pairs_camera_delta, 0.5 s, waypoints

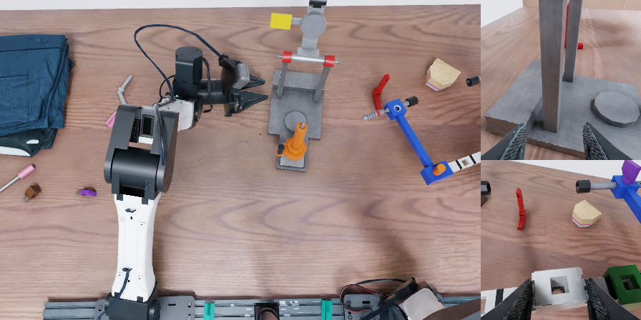R 467 -14 726, -14 -66 74, 97 -24 -2, 36. L 49 -163 939, 97 -8 21, 15 92 -36, 38. Camera 891, 0 -33 -94

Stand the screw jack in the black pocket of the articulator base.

R: position x=+1 y=+0 z=-1 rotation rx=+0.1 ry=+0.0 rz=+0.1 grip=-36 | L: position x=-2 y=-4 z=-4 rotation rx=+0.9 ry=+0.4 rz=+0.2 grip=+1
